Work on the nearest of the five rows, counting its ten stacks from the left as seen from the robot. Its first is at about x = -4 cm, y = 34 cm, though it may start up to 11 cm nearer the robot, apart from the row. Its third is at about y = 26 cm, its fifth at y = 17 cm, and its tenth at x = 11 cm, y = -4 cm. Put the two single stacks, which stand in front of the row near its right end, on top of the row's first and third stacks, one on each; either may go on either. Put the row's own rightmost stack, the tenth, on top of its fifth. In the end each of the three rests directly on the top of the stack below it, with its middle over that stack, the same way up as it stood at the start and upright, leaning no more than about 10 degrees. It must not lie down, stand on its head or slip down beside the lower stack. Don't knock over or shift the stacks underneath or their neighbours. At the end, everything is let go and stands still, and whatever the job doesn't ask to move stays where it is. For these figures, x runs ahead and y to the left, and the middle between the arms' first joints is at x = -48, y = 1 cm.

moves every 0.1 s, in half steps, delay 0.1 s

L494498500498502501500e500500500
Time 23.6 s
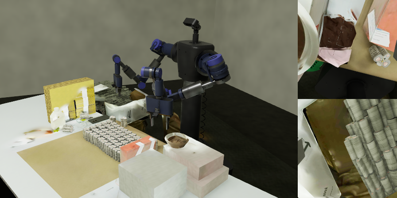C520 R429699814499600501466498594089e482683842 L511671591503600501414502551091e522658643

R498500494 L474492504498508505500e499498503
R498500494 L445484508495516508500e496494501
L425476516494524511500e496492500
L408470527492530512500e495492498
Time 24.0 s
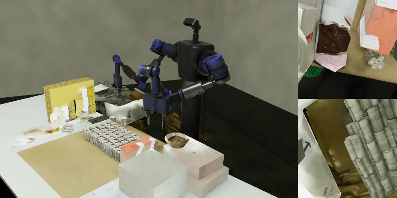C520 R429699814499600501466498594089e482683842 L504668592500600498418501558091e522657643

L397466540492534512500e494490500
L395466555492538512500e494488500
L398468569494538511500e494488500
L408474583497538508500e494488500
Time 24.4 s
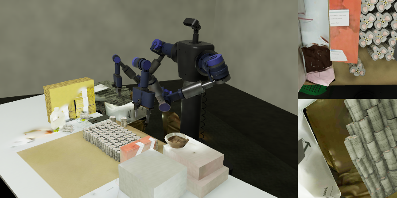C520 R429699814499600501466498594089e482683842 L483662601491599493435499576091e521655642

L419480589497536503500e492486501
L434486590498534501500e494488502
L453492584500528500500e494490502
L468496572499522498500e496492501
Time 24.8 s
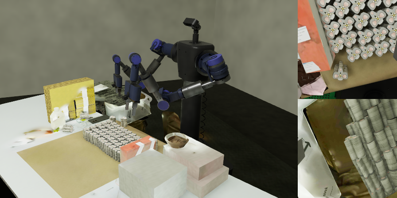C520 R429699814499600501466498594089e482683842 L467658619487599494456500590091e519653642

L477500556499518498500e497492503
L488500535502510499500e497496503
L496500517e499498503
L498498505
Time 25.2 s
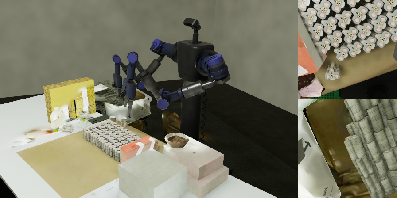C520 R429699814499600501466498594089e482683842 L463658628488599495466501594091e519652641

L500498504
L500498504
L500500504
L500500504
hold
L491496505499504503500e499498498
L468488517495512510500e497496493
L440480534492520518500e495492487
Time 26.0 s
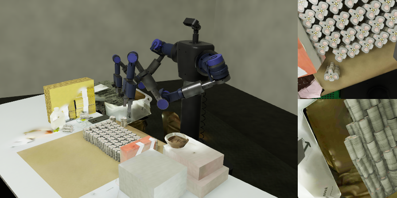C520 R429699814499600501466498594089e482683842 L461658629486599495468501595091e519652641

L421472556490528525500e493490481
L411470581491538527500e491488478
L411476609491544527500e491486476
L421486633493546526500e492484473
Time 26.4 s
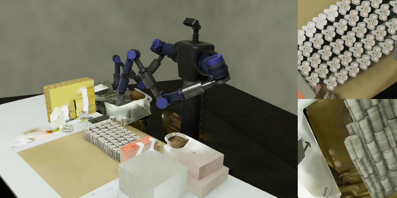C520 R429699814499600501466498594089e482683842 L443652644467594494492503600091e517649637

L439502652497548520500e492484473
L461520661499550515500e493484475
L484540658501546508500e493486477
L506554643505538502500e494486479
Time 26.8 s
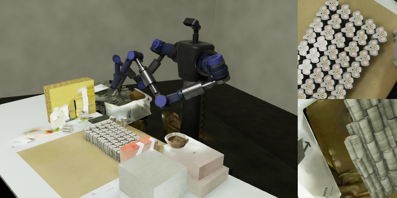C520 R429699814499600501466498594089e482683842 L432654677454588508527505596091e516646632

L519560621506532498500e497490482
L524558596504526494500e497490486
L523550570504520494500e498492490
L514528537503510497500e500498494
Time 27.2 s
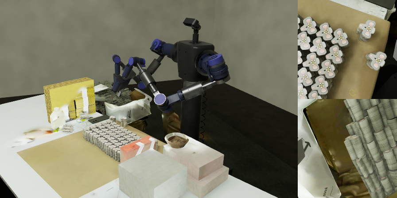C520 R429699814499600501466498594089e482683842 L435667701459589521548501588091e515644628

L506512515e499500498
L501502504
hold
hold
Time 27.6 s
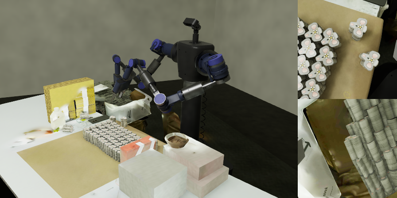C520 R429699814499600501466498594089e482683842 L436669704460589523550500587091e514643628

hold
L500508511500506500500e499498503
L501536536497518497500e494488507
L500572560495532491500e488476513
L495594571494542490500e484468519
L488600563497542493500e483464522
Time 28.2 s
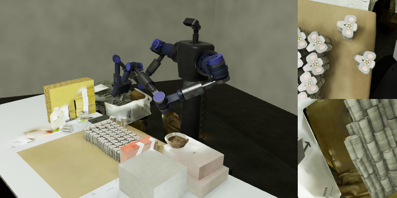C520 R429699814499600501466498594089e482683842 L436680713469591527565500576090e513640629

L474600549500536496500e485462521
L461586528502528499500e485464523
L448566509503518503500e487468522
L449544496505510507500e491476516
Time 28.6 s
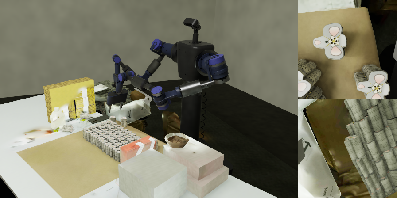C520 R429699814499600501466498594089e482683842 L430700721479592534582498557090e510633634

L466522496502506506500e494486507
L486508497e498492505
hold
hold
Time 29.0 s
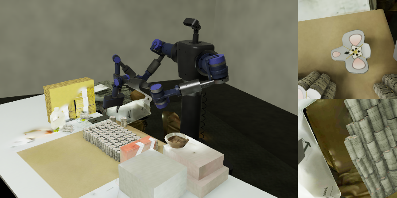C520 R429699814499600501466498594089e482683842 L423705720477591536584500555090e509630636

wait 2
L500510504500500500494
L501522508500500500494
L504522509500500500489
L501522504500500500489
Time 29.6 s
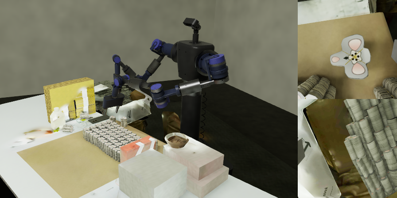C520 R429699814499600501466498594089e482683842 L423706721477590536584500554085e509630637

L501526502500500500489
L501528502500500500489
L503530501500500500491
L502530499500500500494
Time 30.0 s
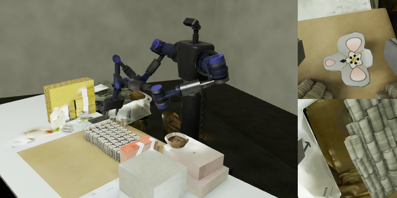C520 R429699814499600501466498594089e482683842 L423711722477590536584500554071e510632639

L500528500
L500522500
L501516502e498496501
L500508500500500500494e497492497
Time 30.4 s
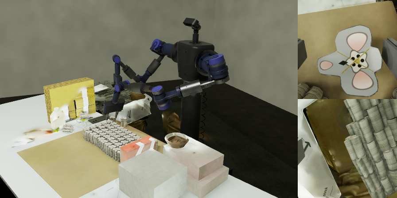C520 R429699814499600501466498594089e482683842 L424717722477590536584500554069e511634640

L499500498500500500494
L500500500500500500489
L501500502500500500489
L500500500500500500489
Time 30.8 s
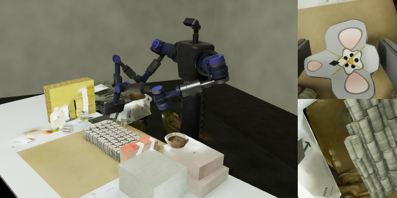C520 R429699814499600501466498594089e482683842 L424719722477590536584500554059e511634641

L500500500500500500489
L500500500500500500489
L500500500500500500489
L500500500500500500489
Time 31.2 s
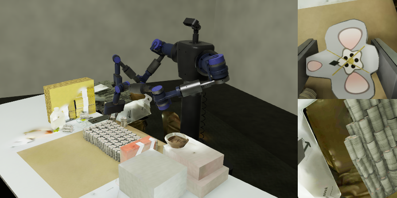C520 R429699814499600501466498594089e482683842 L424719722477590536584500554045e511634641

L500500500500500500489
L500500500500500500489
L500500500500500500494
L500500500500500500494
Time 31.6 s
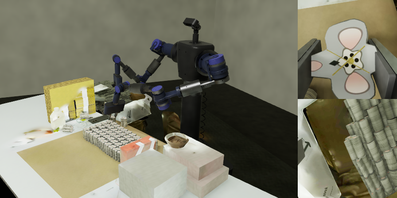C520 R429699814499600501466498594089e482683842 L424719722477590536584500554040e511634641

L500494500500500500494
L500486500500500500504
L500478500
L500474500
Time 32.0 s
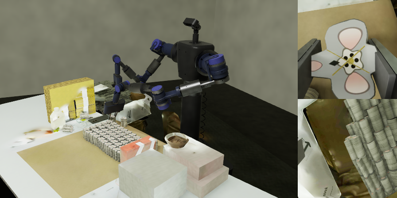C520 R429699814499600501466498594089e482683842 L424717722477590536584500554040e510633640

L497470499
L497472499
L500470500
L500470500
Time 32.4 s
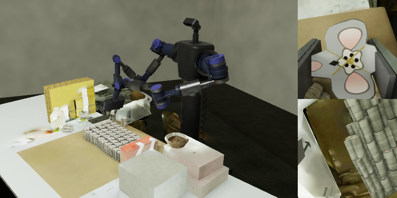C520 R429699814499600501466498594089e482683842 L424711722477590536584500554040e509631638

L499470498
L497476499
L498476501e492478490
L500474500e492476490
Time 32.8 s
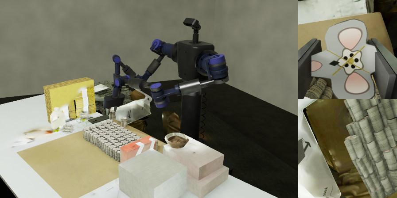C520 R429699814499600501466498594089e482683842 L424705722477590536584500554040e508628636

L499470498
L499470498
L499470498
L498470501
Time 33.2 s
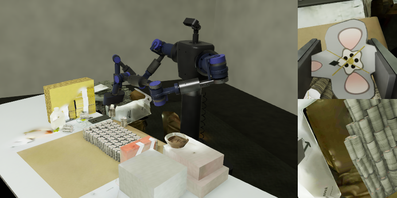C520 R429699814499600501466498594089e482683842 L424699722477590536584500554040e507624635

L498472501
L498476501
L500488500
hold
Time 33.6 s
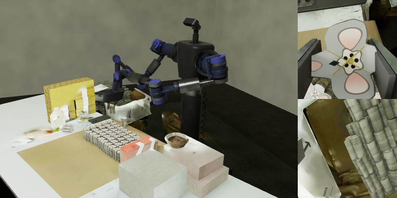C520 R429699814499600501466498594089e482683842 L424694722477590536584500554040e506621634

hold
hold
L503502492e500502489
L513508473501504497500e503510464
L528514444504510494500e508520433
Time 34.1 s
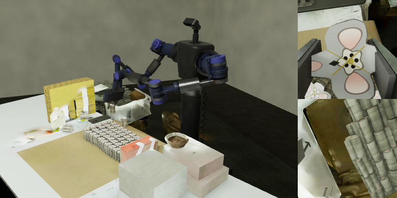C520 R429699814499600501466498594089e482683842 L424694721477590537584500554040e506622631

L545518416506514493500e517530399
L560520393504516494500e529536375
L577516376505520496500e544536359
L591510364506522498500e563534345
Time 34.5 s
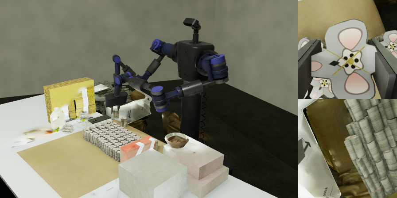C520 R429699814499600501466498594089e482683842 L435697703485590542590495543040e511627610

L605504355504522499500e579530343
L619498353503524501500e595522346
L629492356501524504500e608512353
L632486365500522504500e614502368
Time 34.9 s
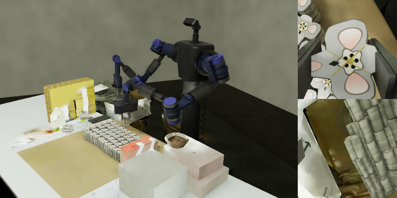C520 R429699814499600501466498594089e482683842 L459696674493588546597494525040e528632579

L630482381496522506500e613492388
L620484400493520505500e604484408
L605486423495518504500e587482432
L580488441497512503500e570484449
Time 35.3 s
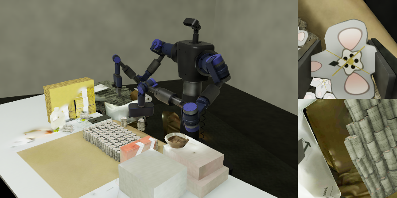C520 R429699814499600501466498594089e482683842 L486693651497589545600498509040e549631557

L545494468496506501500e539490474
L517498487e513494491
hold
hold
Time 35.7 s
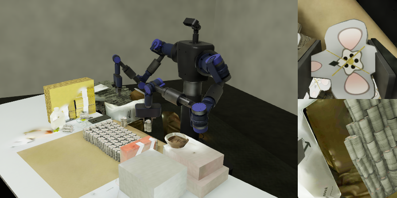C520 R429699814499600501466498594089e482683842 L494692645499590543600499504040e558629551

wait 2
L507504491
L512508480
L515510477
L517508476
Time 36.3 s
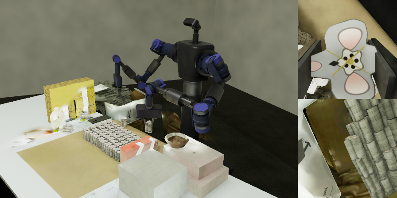C520 R429699814499600501466498594089e482683842 L496693642499590543600499504040e560629549

L511506483
L511508483e519512495
L514508482e526512494
L517508478
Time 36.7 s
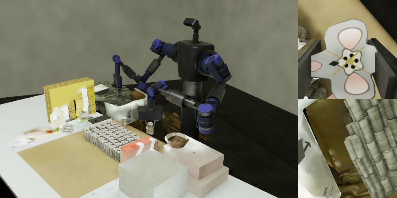C520 R429699814499600501466498594089e482683842 L499694639498590544600500504040e565629547

L517510476
L512508482
L509512486
L511516485
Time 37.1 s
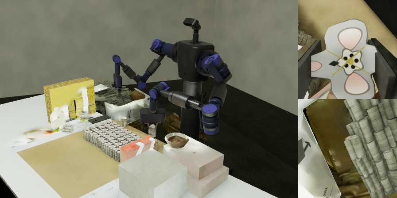C520 R429699814499600501466498594089e482683842 L502696634499590543600499504040e570629546

L511518485e521512498
L505518492e514518503
L503520497
L502516499
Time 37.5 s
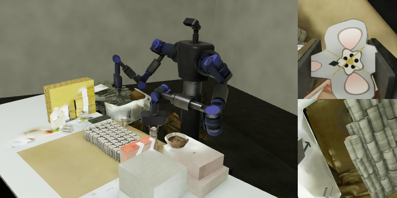C520 R429699814499600501466498594089e482683842 L503699632499590543600500504040e573630545

L500512500
L500506500
hold
L501500502500500500526
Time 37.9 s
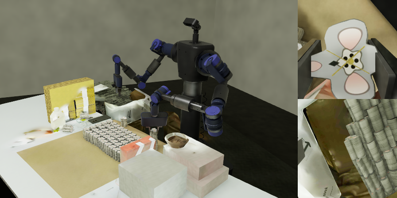C520 R429699814499600501466498594089e482683842 L504701632499590543600499504040e574631545

L501500502500500500527
L500500500500500500513
hold
hold
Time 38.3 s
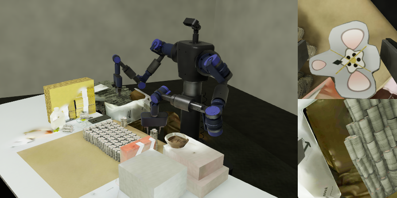C520 R429699814499600501466498594089e482683842 L504701632499590543600499504066e574631545

hold
L500488500
L500476500
L498472501
L500472500e499506503
L499472498e499508503
L498478501
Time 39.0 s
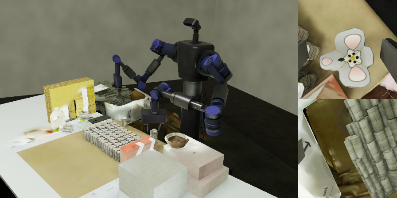C520 R429699814499600501466498594089e482683842 L503695632498590543600500505066e573631545

L500480500
L500474500
L500470500
L498470501
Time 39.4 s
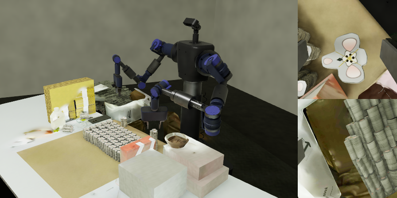C520 R429699814499600501466498594089e482683842 L504691632499590543600499504066e573631545

L498472501e493506505
L500478500e496510506
L501492502
hold
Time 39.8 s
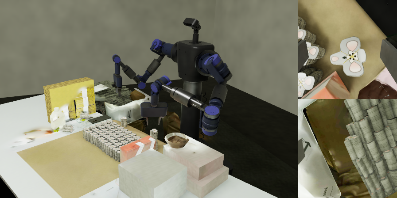C520 R429699814499600501466498594089e482683842 L503685632498590543600500505066e572631546

hold
hold
L488504509502500499500e490504506
L461514538506496498500e459516522
L427526577510492494500e421528545
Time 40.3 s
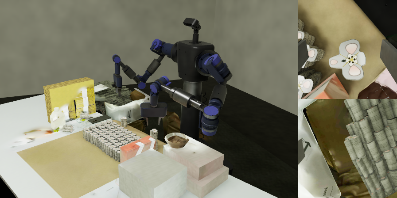C520 R429699814499600501466498594089e482683842 L502687634499590544600498505066e568632548

L397538617512490491500e386534572
L382546650510488492500e363530600
L381548675506490493500e354518623
L381546685502490495500e356502643
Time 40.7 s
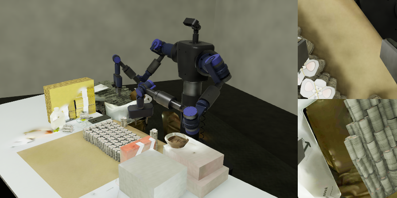C520 R429699814499600501466498594089e482683842 L480696660501586550599491514066e545638565

L386540694497492499500e363486662
L400530684491494504500e382470666
L418520666488496507500e407462658
L432508640489496511500e432458640
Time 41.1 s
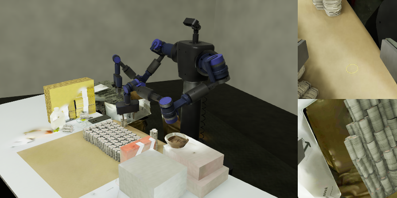C520 R429699814499600501466498594089e482683842 L457705698497588547597492521066e519635596

L452500609494498511500e457466606
L470498561495498508500e478478564
L490498525e492492524
L498500505
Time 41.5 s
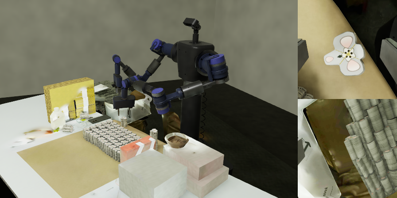C520 R429699814499600501466498594089e482683842 L448705717491590543597499523066e510629615

hold
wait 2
L498510494
L496522491
L499522492
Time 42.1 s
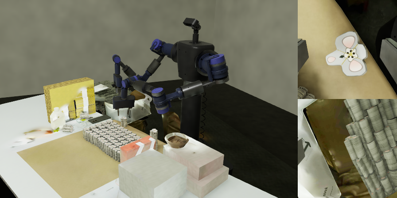C520 R429699814499600501466498594089e482683842 L447706717490590542597500523066e510630616

L500522496
L499526498
L500528500
L501530502
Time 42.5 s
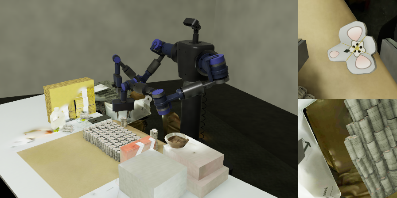C520 R429699814499600501466498594089e482683842 L446711715490590542597500524066e511632616

L501528502
L502524499
L502518499
L501516502
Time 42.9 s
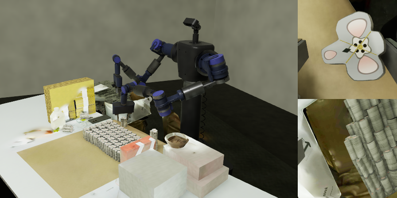C520 R429699814499600501466498594089e482683842 L446716715490590542597500524066e512634617

L500508500500500500494
L500502500500500500494
L500500500500500500489
L500500500500500500489
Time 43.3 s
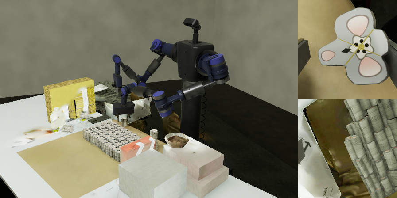C520 R429699814499600501466498594089e482683842 L446718715490590542597500524060e512635617

L500500500500502500489
L500500500500500500489
L500500500500500500489
L500500500500500500489
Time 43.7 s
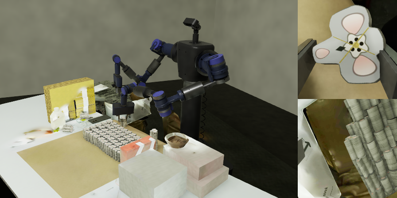C520 R429699814499600501466498594089e482683842 L446718715490590542597500524046e512635617

L501500502500500500489
L500502500500500500489
L500500500500500500489
L500500500500500500494
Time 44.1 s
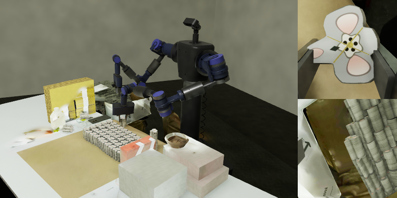C520 R429699814499600501466498594089e482683842 L446718715490590542597500524039e512635617

L500500500500500500494
L500494500500500500494
L500486500500500500504
L500478500
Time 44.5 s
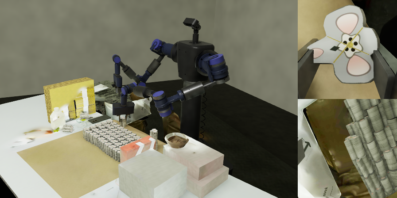C520 R429699814499600501466498594089e482683842 L446718715490590542597500523039e512635617

L500472500
L500472500
L498470501
L498472501
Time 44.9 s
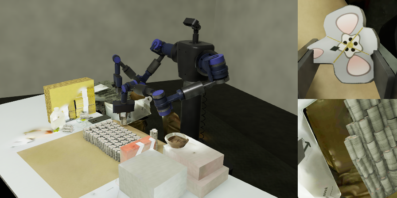C520 R429699814499600501466498594089e482683842 L447713715490590542597500523039e511633616

L500472500
L500480500
L500480500
L500474500
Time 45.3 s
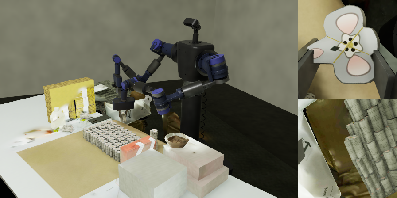C520 R429699814499600501466498594089e482683842 L447708715490590542597500523039e510630615

L497470499
L497470499
L500470500
L500472500
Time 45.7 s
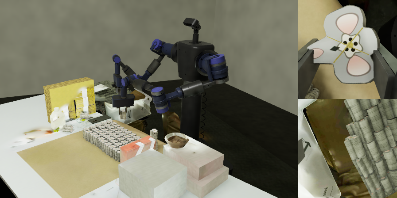C520 R429699814499600501466498594089e482683842 L447702715490590542597500523039e509627615

L500480500
L500492500
hold
hold
